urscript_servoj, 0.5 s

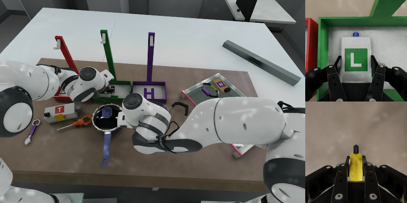R joints 27 12 27 -123 -20 134 -70, 349 28 64, 9 -8 -99, 68 74 0, 25. L joints -8 18 -5 -126 37 169 -46, 633 280 26, 42 2 -91, 4 -100 0, 62. Camera 5 0 851, 57 -2 -82, 4 -100 5
servoj([0.4654, 0.2140, 0.4673, -2.1533, -0.3412, 2.3301, -1.2224]) # right
rq_move(184) # right
servoj([-0.1406, 0.3206, -0.0852, -2.2041, 0.6374, 2.9468, -0.8033]) # left
rq_move(74) # left

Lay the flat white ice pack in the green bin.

rq_move(254) # right
servoj([-0.1422, 0.3152, -0.0854, -2.2086, 0.6371, 2.9455, -0.8044]) # left
rq_move(35) # left
